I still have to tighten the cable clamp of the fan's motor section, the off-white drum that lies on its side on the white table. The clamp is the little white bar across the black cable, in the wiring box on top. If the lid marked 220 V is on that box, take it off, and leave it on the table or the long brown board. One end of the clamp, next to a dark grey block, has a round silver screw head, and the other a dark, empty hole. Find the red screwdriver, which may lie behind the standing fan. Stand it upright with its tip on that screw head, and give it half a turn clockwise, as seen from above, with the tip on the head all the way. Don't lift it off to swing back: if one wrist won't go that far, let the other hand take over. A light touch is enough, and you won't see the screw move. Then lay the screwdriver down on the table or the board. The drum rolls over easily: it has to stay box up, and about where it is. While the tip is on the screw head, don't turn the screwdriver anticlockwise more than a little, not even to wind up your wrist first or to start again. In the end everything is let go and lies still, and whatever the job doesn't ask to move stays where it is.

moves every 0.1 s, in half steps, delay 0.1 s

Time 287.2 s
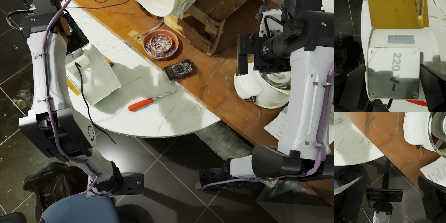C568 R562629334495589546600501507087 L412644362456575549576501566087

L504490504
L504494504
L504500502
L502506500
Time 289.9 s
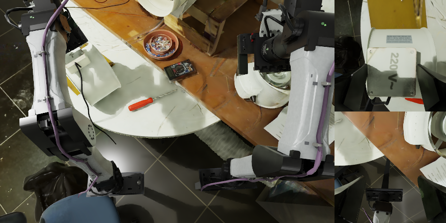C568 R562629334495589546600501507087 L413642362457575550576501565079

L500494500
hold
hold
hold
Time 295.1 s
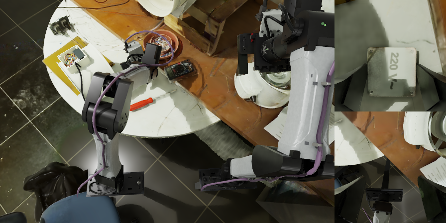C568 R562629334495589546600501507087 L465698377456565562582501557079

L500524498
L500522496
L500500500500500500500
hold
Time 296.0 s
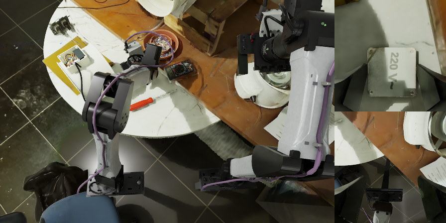C568 R562629334495589546600501507087 L465698378456564563582500558087

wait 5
L500474500
L500448498
L513426485493496495500
L526402473489494491500
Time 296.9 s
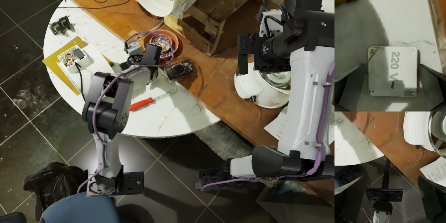C568 R562629334495589546600501507087 L464699376455566560581503558087

L546386455486486483500
L558386432480482478500
L558404412473474470500
L553426400468466465500
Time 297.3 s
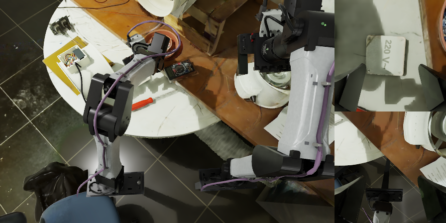C568 R562629334495589546600501507087 L474686373457572554577499563087

L542446397468458461500
L537460402470452461500
L535472406470448459500
L536480412470446459500
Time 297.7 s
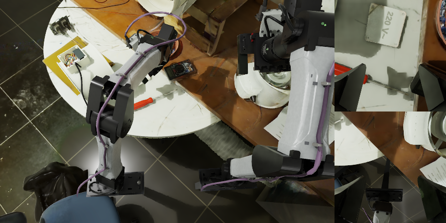C568 R562629334495589546600501507087 L481679364462584539562492578087

L536486416472444457500
L538490420472444457500
L540492420470444457500
L543484423472444457500
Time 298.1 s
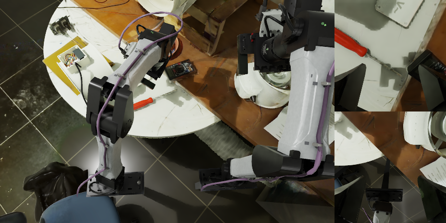C568 R562629334495589546600501507087 L486679356472593522537489592087

L543480427474444456500
L541476428476444456500
L535478430476448458500
L527478429476452462500
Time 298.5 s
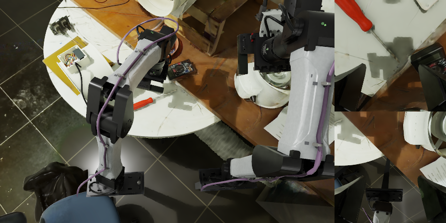C568 R562629334495589546600501507087 L492681350486599509511493599087

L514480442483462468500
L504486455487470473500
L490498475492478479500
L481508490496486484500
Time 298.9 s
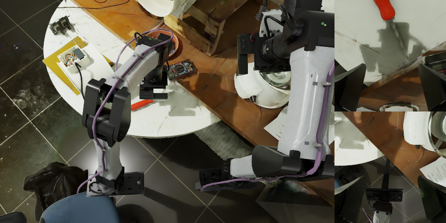C568 R562629334495589546600501507087 L493685344494600500495500600087

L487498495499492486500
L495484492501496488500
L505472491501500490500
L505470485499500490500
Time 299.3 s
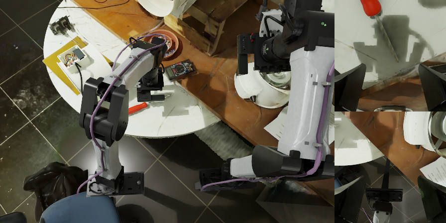C568 R562629334495589546600501507087 L491688345496600500492499600087

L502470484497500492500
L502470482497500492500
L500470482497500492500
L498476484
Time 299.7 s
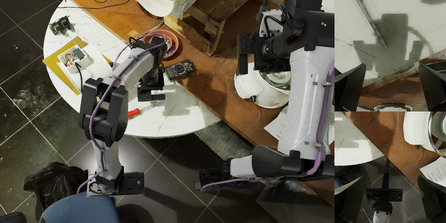C568 R562629334495589546600501507087 L492686345499600502491498600087

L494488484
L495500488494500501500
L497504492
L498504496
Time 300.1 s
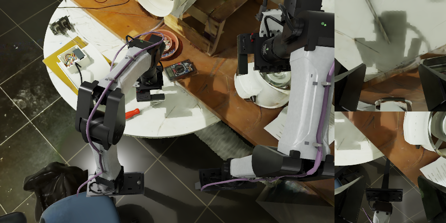C568 R562629334495589546600501507087 L492684343500600500491500600087

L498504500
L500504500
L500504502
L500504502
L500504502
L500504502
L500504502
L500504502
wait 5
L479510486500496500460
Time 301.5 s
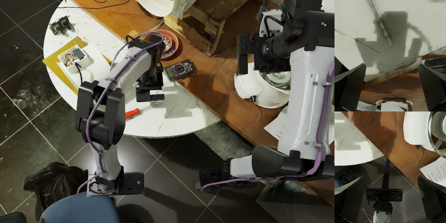C568 R562629334495589546600501507087 L492684343500600500491500600087

L457518470500490500460
L440522460500486500475
L438504466510486497500
L454498482516488496500
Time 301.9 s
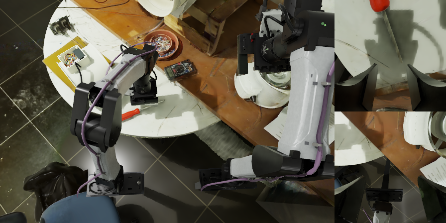C568 R562629334495589546600501507087 L482691335498600492484507599047

L463506490516490496500
L480522502514494497500
L489532509514498497500
L500532516514500497500
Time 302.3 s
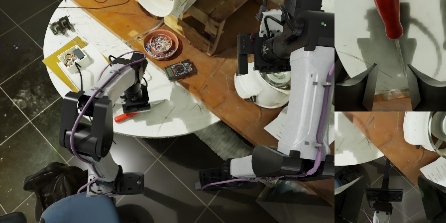C568 R562629334495589546600501507087 L477695330499600493480506598047

L504530520514500497500
L504526522512500497500
L504528518510500497500
L501530514508500499500
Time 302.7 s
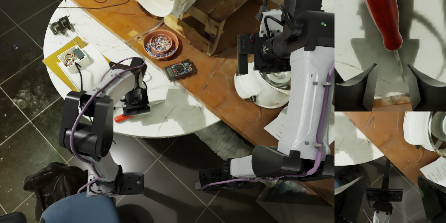C568 R562629334495589546600501507087 L477699331500600497481503598047

L501536510
L501528510
L501518510
L501510510
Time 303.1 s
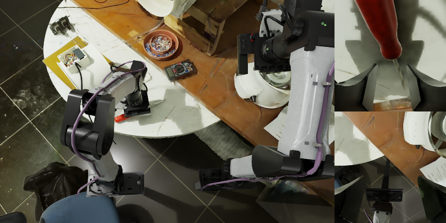C568 R562629334495589546600501507087 L477702332500600498481502598047

L501508508
L500508504
L500508504
L500506502
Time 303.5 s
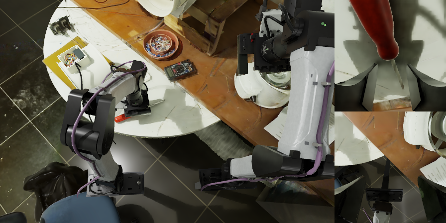C568 R562629334495589546600501507087 L477703332500600499481501598047

L500504502
hold
hold
hold
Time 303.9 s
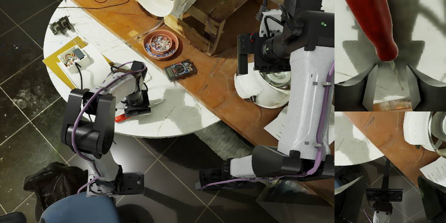C568 R562629334495589546600501507087 L478703333500600500481500598047

L500502498500500500460
L500504498500500500460
L500504498500500500471
L498504496498500500494
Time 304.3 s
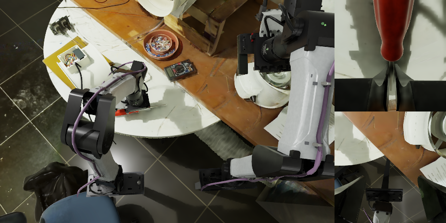C568 R562629334495589546600501507087 L478703334501600501480499598006

L497504492
L497502492
L497502492
L497502492
L499502492
L499502492
L497502492
L499502492
L499502492
L499502492
L497502494
L499502492
L499502494
L499502494
R500500500500500500468 L511478489
R500500500500500500468 L525452484
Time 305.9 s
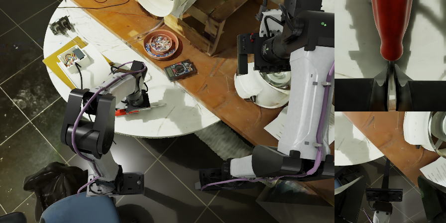C568 R562629334495589546600501507075 L478703334501600501480499598005

R500500500500500500480 L530416481498502502496
L535382487502504504496
L531354507517510506496
L524342520527516509496
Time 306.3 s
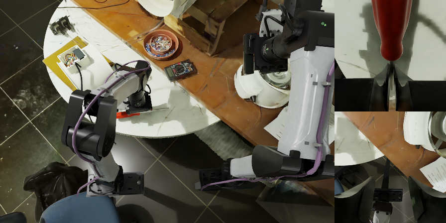C568 R562629334495589546600501507055 L482695329499600495484505599005

L508354515530526519496
L497366512531534527496
L489376513536544535496
L483378516540552538496
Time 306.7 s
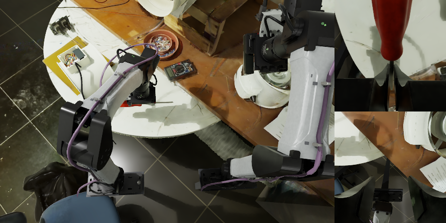C568 R562629334495589546600501507055 L483680329489599504499495600005

L480376520544556540496
L478372524548560542496
L479370528550560541496
L479368530550562541496
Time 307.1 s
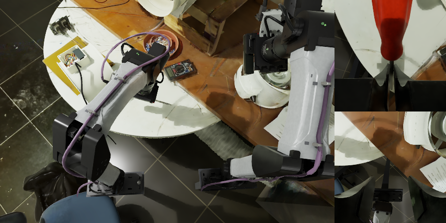C568 R562629334495589546600501507055 L482668329476594522530485594005

L479366532552560541496
L479364534554562541496
L483360534556562541496
L486356540558562539496
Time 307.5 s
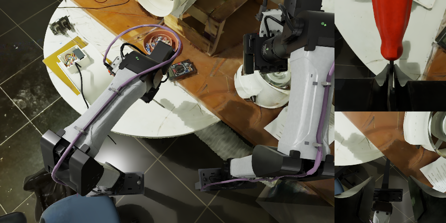C568 R562629334495589546600501507055 L478657328469585542561484577005

R469498511507488507500 L490356543560560536496
R440496524512476515500 L492356545560560536496
R415494534516466523500 L492358543560560536496
R398492542521458528500 L492360539560558536496
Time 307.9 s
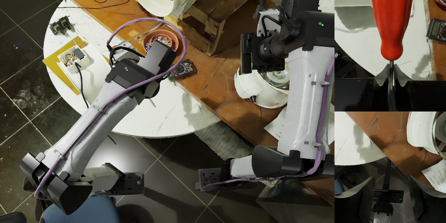C568 R556630336489587548599505514055 L477645330473571564585487550005

R394490545525456530500 L490360539560554534496
R392488547527454530500 L490358541561548532496
R392484547527454532500 L482360544559534526496
R392478547529454531500 L472364547558520522496
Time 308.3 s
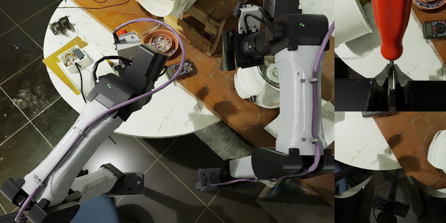C568 R542630341468580550593516533055 L474636332482558580597500522005

R390478547529454531500 L457374550556500519496
R388482547529452531500 L439382552556484515496
R388484549527452532500 L427386553555468509496
R388486551527452532500 L419388552557458506496
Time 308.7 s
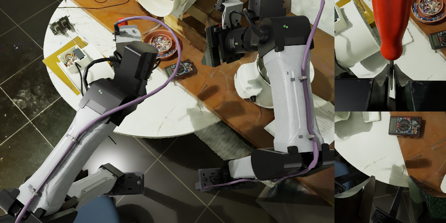C568 R527628346447569550581524553055 L467631337474547585597513522005

R388486551527452532500 L415388551557450505496
R388486547527450532500 L412396549557446503496
R388482545529450533500 L412402549555444503496
R388482543529450533500 L410406547555444505496
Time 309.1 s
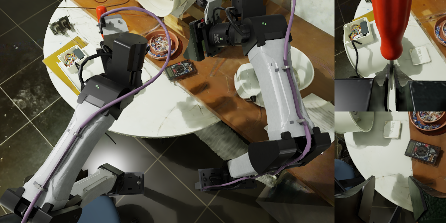C568 R512627353429556543565528571055 L453626343452534581588517544005

R387482541529450533500 L410404543555444505496
R387480541529450533500 L410404541557444506496
R389480539529450533500 L411404537557444506496
R391474539531450533500 L411406535555444507496
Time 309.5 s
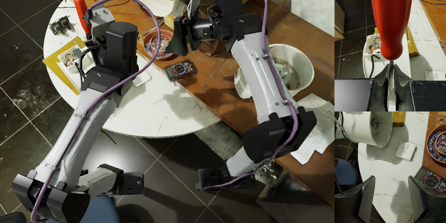C568 R497628359415542531545529585055 L440624350431521570573519566005

R391464537534450535500 L411408531555444505496
R391454535536450537500 L410408529553444505496
R392452531536450537500 L410406529551446505496
R394454528534450537500 L408402529551448503496
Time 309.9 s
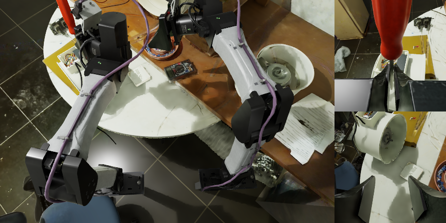C568 R482628365405527516522524595055 L426625356415512551552521583005

R396460526532450535500 L437412516550466499496
R398464524529452533500 L468428503546482498496
R405470517525454532500 L493440495544496498496
R411476511523458528500 L499454494540502496496
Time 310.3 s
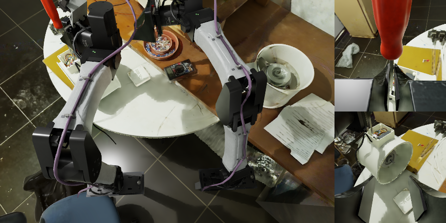C568 R466626372401511498499513599055 L418624359409507541542517589005

R422484502518464522500 L501460494536504496496
R433496509516474519500 L501448494540506496496
R446506505511482513500 L501444494540506496496
R452514503507488509500 L499446494538506496496
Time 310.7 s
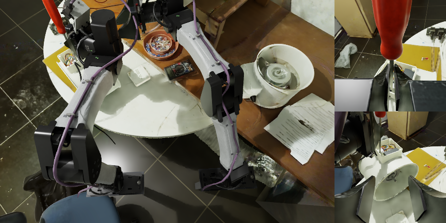C568 R454625371402503483483505598055 L418630359410508543544517588005

R456522500505492506500 L500440496538506496496
R454532499502496504500 L500440498536506496496
R451536497 L498444498534506497496
R447540495 L498446500532504497496
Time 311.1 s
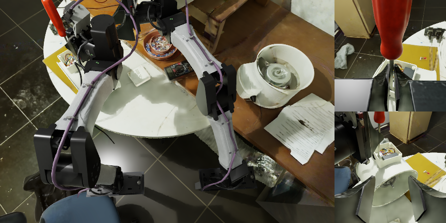C568 R450626371402501480480501598055 L418630358411507545545514588005

R456542498 L498446500530504497496
R466544503494500499500 L500446500528504497496
R477542506492502497500 L500446500528504497496
R485540510490502497500 L500446500528504497496
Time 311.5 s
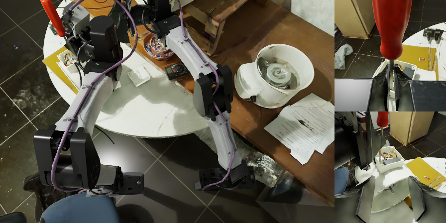C568 R446626369402500478478498598055 L418630358411506545546513588005

R485540510490502497500 L500446500528502497496
R485540510490502497500 L500446500526502497496
R487540509489502495500 L500450500526500497496
R491538507489502495500 L500454498522500498496
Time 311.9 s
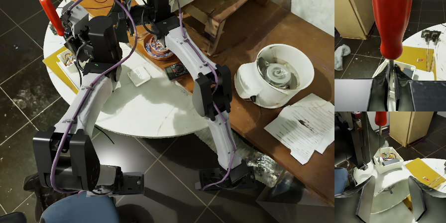C568 R445626370402499479479497598055 L418627358412505547547509588005

R492536505489502493500 L500466500518500498496
R494536503489500493500 L500478502510500499496
R494536501489500493500 L500488504
R496532500491498495500 L500494504
